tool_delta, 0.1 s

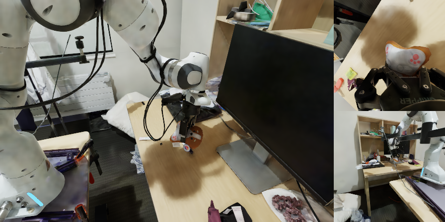R 82 535 547, -12 95 -29, 42 31 85, 66. Camera 635, 0 58 81, 100 0 0

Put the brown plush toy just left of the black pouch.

R441440518498504505460
